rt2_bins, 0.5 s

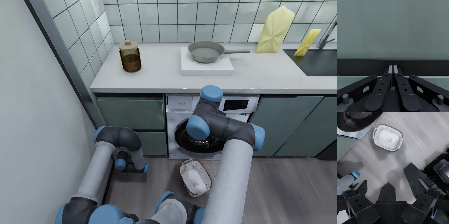R 325 -190 822, 0 1 -100, -67 -74 -1, 85. L 673 313 386, 100 1 -2, 1 -100 0, 1. Camera -126 -66 1496, 68 4 -73, 4 -100 -2

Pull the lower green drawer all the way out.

0 128 128 128 128 128 128 0 115 128 128 128 128 128 255
